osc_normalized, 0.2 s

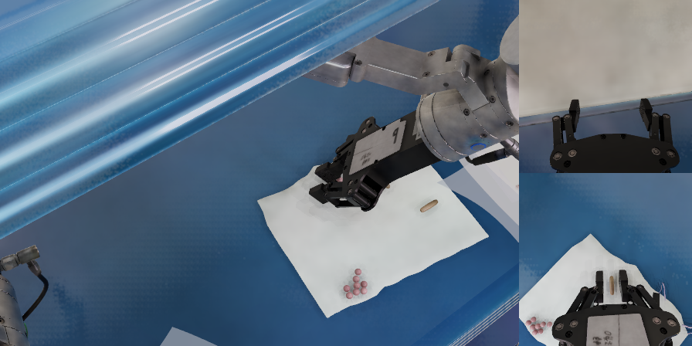R 447 -62 28, 48 38 -79, 63 -78 1, 18. L 569 235 119, 96 -13 -26, -13 -99 0, 70. Camera 172 210 563, 48 -34 -81, -57 -82 0

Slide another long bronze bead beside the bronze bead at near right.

[0.004, -0.005, -0.056, 0.001, -0.004, -0.001, 0.50, 0.000, 0.000, 0.000, 0.000, 0.000, 0.000, -1.00]
